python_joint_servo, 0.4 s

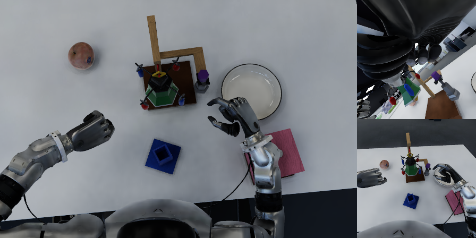R joints 6 -37 -8 -20 -3 -10 24, 289 -117 199, 22 89 -40, -87 -1 -50, 25, tips -12 -78 136, -11 -115 134, 0 -77 86, 15 -79 83, 27 -83 74. L joints -38 100 -61 -28 67 -11 26, 272 158 169, 62 5 -78, 12 -99 3, 28, tips 0 76 133, -3 118 132, 6 81 80, 21 84 75, 35 84 71. Camera 69 -38 956, 26 0 -97, -1 -100 0
right.servo_j([0.107, -0.643, -0.136, -0.347, -0.054, -0.173, 0.418])
right.gripper.move(0.025)
right.move_thumb(-0.012, -0.078, 0.136)
right.move_index(-0.011, -0.115, 0.134)
right.move_middle(0.000, -0.077, 0.086)
right.move_ring(0.015, -0.079, 0.083)
right.move_little(0.027, -0.083, 0.074)
left.servo_j([-0.666, 1.738, -1.060, -0.493, 1.170, -0.190, 0.448])
left.gripper.move(0.028)
left.move_thumb(0.000, 0.076, 0.133)
left.move_index(-0.003, 0.118, 0.132)
left.move_middle(0.006, 0.081, 0.080)
left.move_ring(0.021, 0.084, 0.075)
left.move_little(0.035, 0.084, 0.071)

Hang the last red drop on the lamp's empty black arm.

right.gripper.move(0.029)
right.move_thumb(-0.012, -0.079, 0.136)
left.servo_j([-0.661, 1.739, -1.064, -0.494, 1.171, -0.191, 0.445])
left.gripper.move(0.032)
left.move_thumb(0.000, 0.077, 0.133)
left.move_index(-0.003, 0.117, 0.132)
left.move_middle(0.006, 0.081, 0.079)
left.move_ring(0.021, 0.083, 0.075)
